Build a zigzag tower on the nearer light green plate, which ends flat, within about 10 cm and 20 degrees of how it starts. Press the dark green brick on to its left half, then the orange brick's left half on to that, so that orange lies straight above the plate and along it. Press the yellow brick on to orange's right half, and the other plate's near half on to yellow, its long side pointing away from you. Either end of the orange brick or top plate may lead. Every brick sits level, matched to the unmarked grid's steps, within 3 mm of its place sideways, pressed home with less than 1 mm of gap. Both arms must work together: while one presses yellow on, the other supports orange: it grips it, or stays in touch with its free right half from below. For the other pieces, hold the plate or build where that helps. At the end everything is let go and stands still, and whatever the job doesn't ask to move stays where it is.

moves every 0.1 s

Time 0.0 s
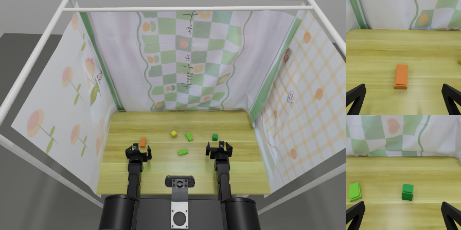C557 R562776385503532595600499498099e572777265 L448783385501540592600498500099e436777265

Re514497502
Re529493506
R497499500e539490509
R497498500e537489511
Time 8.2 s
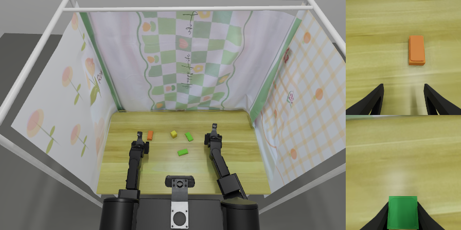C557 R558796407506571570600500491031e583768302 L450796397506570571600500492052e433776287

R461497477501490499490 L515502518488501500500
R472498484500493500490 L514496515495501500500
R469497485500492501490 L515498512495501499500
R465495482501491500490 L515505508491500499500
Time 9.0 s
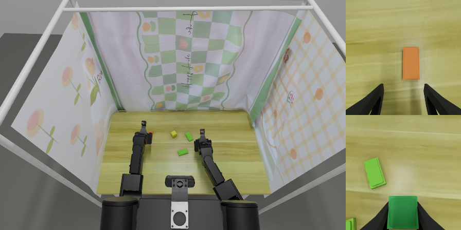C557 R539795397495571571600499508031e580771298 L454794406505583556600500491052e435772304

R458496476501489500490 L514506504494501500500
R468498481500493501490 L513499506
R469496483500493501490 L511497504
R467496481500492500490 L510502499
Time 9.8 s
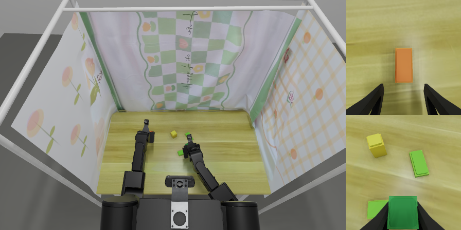C557 R520793388483570569597499525031e576773296 L457794408506585553599500490052e438771307

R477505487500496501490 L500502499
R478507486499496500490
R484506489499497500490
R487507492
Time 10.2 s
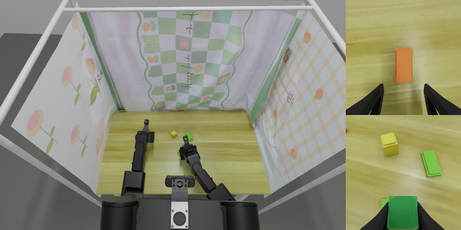C557 R514793386480570569596500528031e573774295 L457795408506585553599500490052e438771307

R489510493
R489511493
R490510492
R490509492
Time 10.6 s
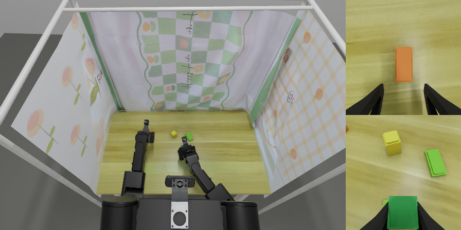C557 R513795386480570569596500528031e572774295 L457795407506585553599500490052e438771307

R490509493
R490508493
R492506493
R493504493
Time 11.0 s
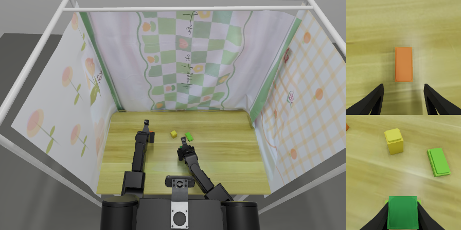C557 R512797386480570568596500528031e571774295 L457795407506585553599500490052e438771307

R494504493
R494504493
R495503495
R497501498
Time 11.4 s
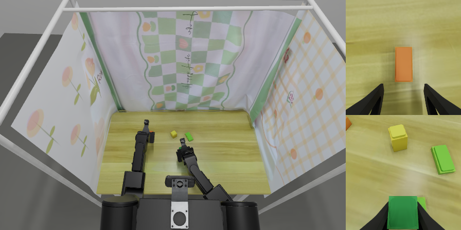C557 R510798385479571568596500529031e571775295 L457795407506585553599500490052e438771307

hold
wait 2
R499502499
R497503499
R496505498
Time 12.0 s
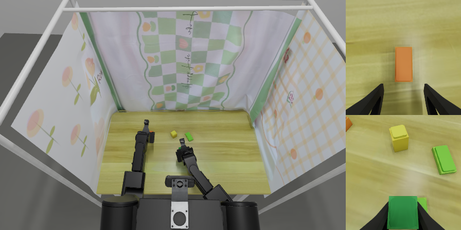C557 R509798384479570568596500529031e570775294 L457795407506585553599500490052e438771307

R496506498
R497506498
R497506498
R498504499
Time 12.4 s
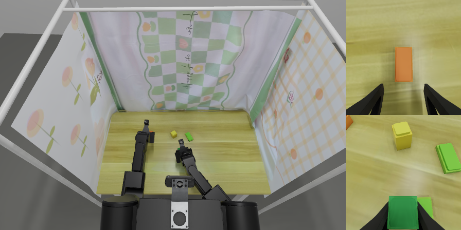C557 R508800384479570568596500529031e569775294 L457795407506585553599500490052e438771307

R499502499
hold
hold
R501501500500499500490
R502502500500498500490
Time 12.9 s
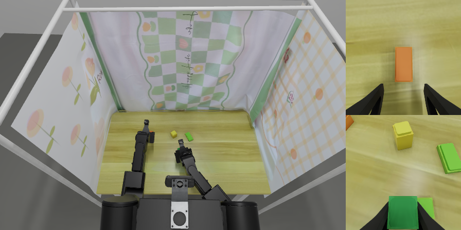C557 R508800384479570568596500530031e569775294 L457795407506585553599500490052e438771307

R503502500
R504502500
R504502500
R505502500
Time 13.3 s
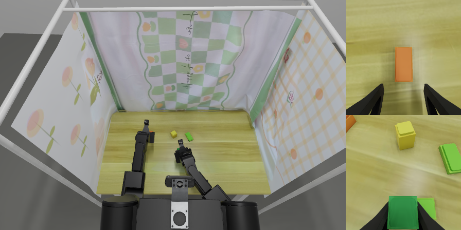C557 R507800384478570568595500531031e569775294 L457795407506585553599500490052e438771307

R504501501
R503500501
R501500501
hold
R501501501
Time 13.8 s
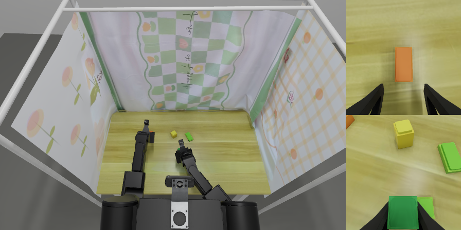C557 R508800384478570568595500531031e570775294 L457795407506585553599500490052e438771307

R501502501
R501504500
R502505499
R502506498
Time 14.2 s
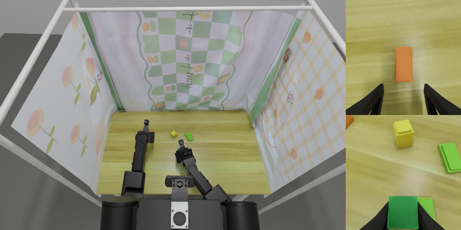C557 R508801384478570568595500531031e570775294 L457795407506585553599500490052e438771307

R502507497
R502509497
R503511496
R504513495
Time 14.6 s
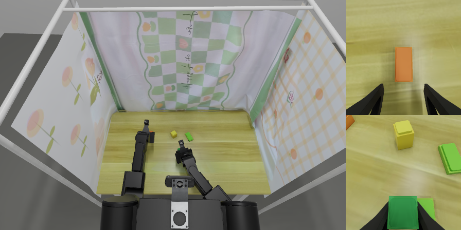C557 R508801384477568569595500531031e570775294 L457795407506585553599500490052e438771307

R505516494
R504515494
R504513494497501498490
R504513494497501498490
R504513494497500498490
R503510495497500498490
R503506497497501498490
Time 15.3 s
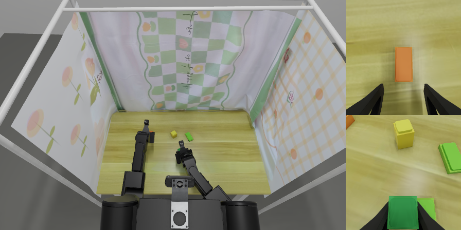C557 R508802384477568569595500531031e570775293 L457795407506585553599500490052e438771307

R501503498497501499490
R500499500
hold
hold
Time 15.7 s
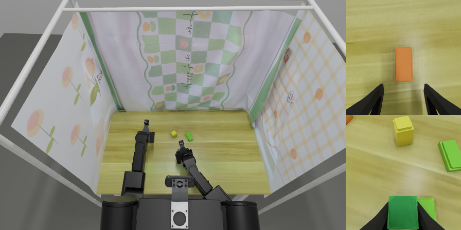C557 R508802384478570568595500531031e570775293 L457795407506585553599500490052e438771307

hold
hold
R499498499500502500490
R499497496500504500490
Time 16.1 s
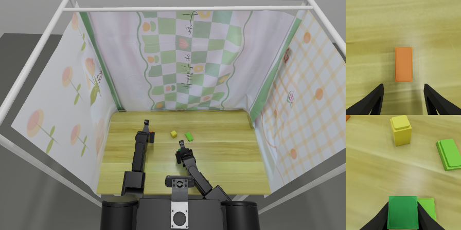C557 R509802384480571568596499529031e569775293 L457795407506585553599500490052e438771307

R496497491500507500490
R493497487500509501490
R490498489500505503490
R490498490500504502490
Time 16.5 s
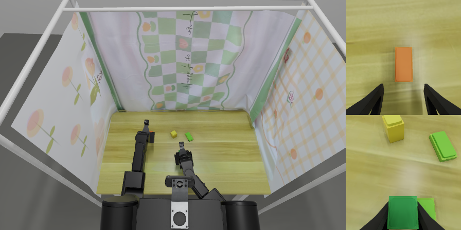C557 R510802381489571570598498518031e565777290 L457795407506585553599500490052e438771307

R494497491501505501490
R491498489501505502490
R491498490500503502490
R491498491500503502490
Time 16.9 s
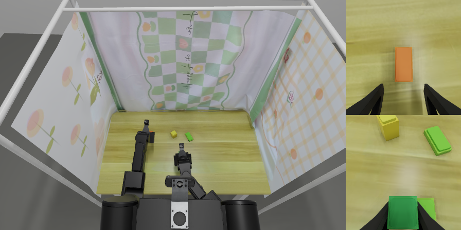C557 R510802379494570571600499510031e561778287 L457795407506585553599500490052e438771307

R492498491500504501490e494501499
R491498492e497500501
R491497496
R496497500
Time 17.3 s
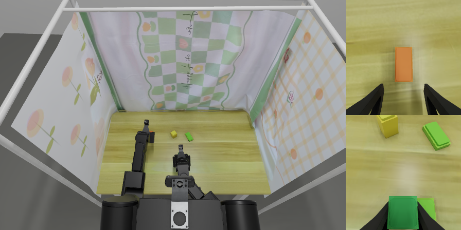C557 R508802377496571571600499506031e560778287 L457795407506585553599500490052e438771307

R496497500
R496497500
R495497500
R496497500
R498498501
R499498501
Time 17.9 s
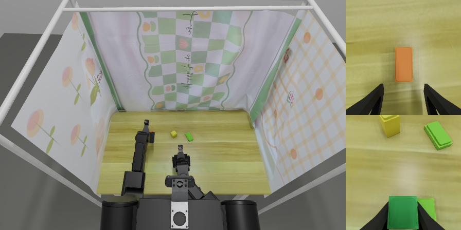C557 R508802376496571570600499507031e560778287 L457795407506585553599500490052e438771307

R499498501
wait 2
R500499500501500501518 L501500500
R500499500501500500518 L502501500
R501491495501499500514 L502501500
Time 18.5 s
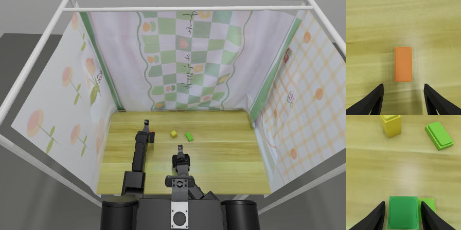C557 R507802376495571570600500507046e561778287 L458795407506585553599500490052e438771307

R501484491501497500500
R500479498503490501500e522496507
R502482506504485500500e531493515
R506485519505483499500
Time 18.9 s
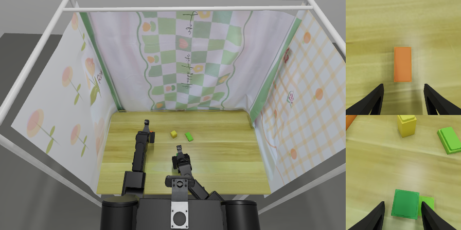C557 R505798375482571568597501524047e568776290 L458795407506585553599500490052e438771307

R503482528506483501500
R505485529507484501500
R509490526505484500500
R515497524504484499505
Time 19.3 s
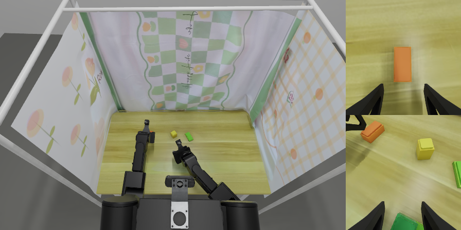C557 R503792382460565565586502551048e579771300 L458795407506585552599500490052e438771307

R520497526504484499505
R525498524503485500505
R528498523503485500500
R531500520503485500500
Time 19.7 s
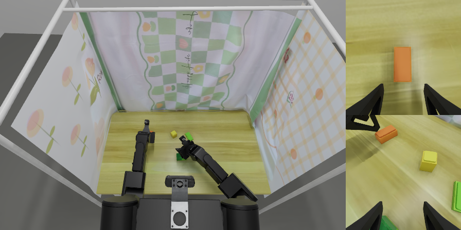C557 R507791387441561553568502573052e591762308 L458795407506585552599500490052e438771307

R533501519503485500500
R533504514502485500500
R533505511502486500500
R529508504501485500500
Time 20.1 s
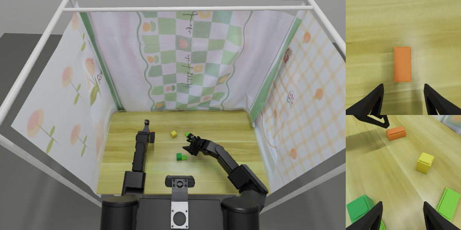C557 R516790389427557539547500588052e601752314 L458795407506585552599500490052e438771307

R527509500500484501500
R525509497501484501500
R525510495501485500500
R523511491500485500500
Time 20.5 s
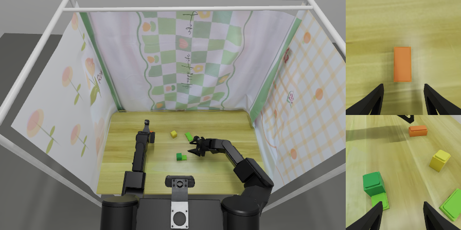C557 R522792384417552518522500598052e605745319 L458795407506585552599500490052e438771307

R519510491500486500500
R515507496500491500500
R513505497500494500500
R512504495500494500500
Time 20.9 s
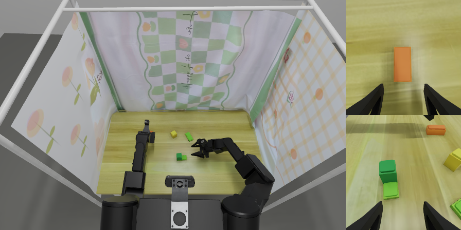C557 R525795380414551505506500600052e606742323 L458795407506585552599500490052e438771307

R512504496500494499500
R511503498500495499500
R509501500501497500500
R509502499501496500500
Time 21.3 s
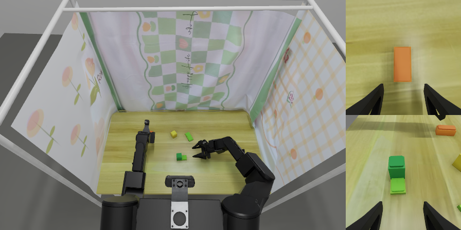C557 R527796377413550498497500600052e606740324 L458795407506585552599500490052e438771307

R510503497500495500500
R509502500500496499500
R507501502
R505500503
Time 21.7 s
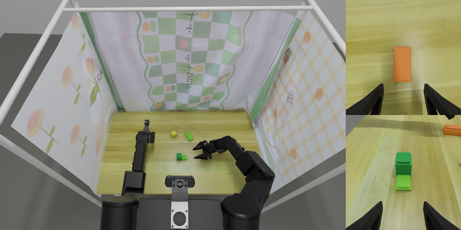C557 R528796376413550493492500600052e606738326 L458795407506585552599500490052e438771307

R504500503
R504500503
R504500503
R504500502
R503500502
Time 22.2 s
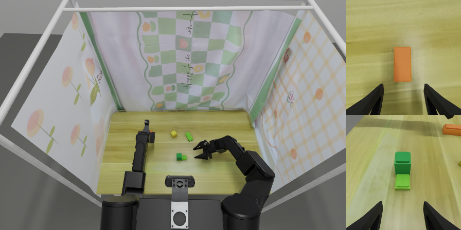C557 R529796376414550494493500600052e606738326 L458795407506585552599500490052e438771307

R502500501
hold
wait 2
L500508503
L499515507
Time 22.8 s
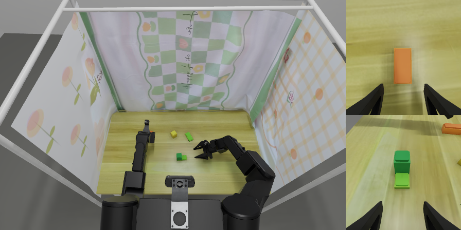C557 R529796377414550494493500600052e606738326 L458797408506584553600500490052e438771307

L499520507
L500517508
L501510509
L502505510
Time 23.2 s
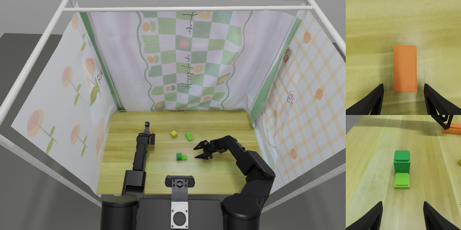C557 R529796377414550494493500600052e606738326 L457805410505585552600500491052e438771308

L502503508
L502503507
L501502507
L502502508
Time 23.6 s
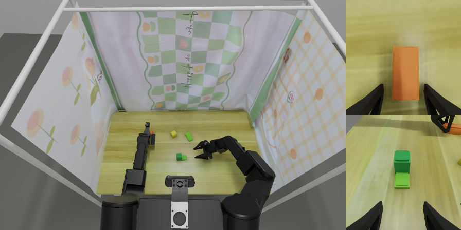C557 R529796377414550494493500600052e606738326 L457808411505585552600500491052e438771309

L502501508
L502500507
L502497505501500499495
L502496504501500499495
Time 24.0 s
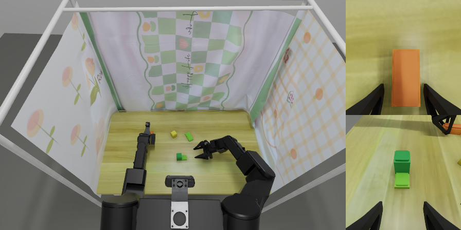C557 R529796377414550494493500600052e606738326 L457809412505585552600500491049e439770310

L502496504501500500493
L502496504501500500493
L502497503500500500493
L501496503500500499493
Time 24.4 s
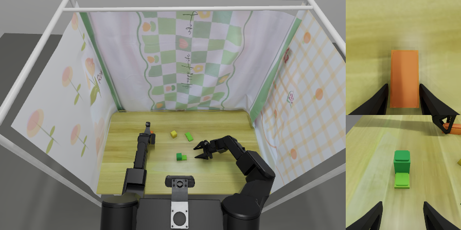C557 R529796377414550494493500600052e606738326 L458809412505585552600500491039e439770310

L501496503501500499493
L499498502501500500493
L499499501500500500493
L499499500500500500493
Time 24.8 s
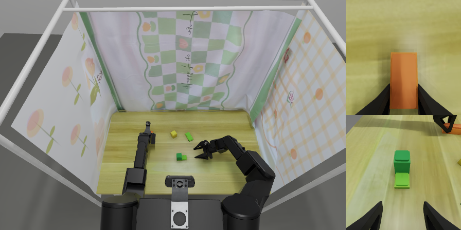C557 R529796377414550494493500600052e606738326 L458808413505585552600499491031e439770310

L499499501500500500493
L499499501500500500493
L499499501500500500507
hold
